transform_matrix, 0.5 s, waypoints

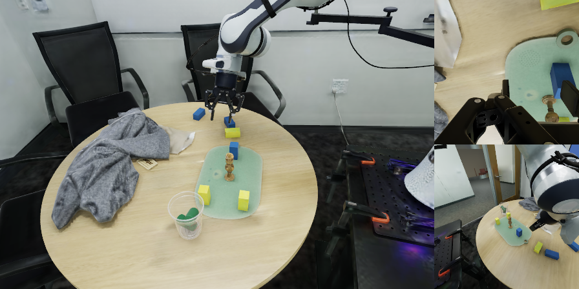R 620 -175 121, 4 43 -90, -100 -4 -6, 60. Camera 405 574 651, 23 -73 -64, -96 -27 -3
matrix: 0.068 -0.997 0.039 0.620 -0.899 -0.044 0.435 -0.175 -0.432 -0.065 -0.900 0.121; gripper: 0.060

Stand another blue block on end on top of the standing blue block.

matrix: 0.002 -0.991 0.133 0.700 -0.967 -0.036 -0.251 -0.258 0.253 -0.128 -0.959 0.112
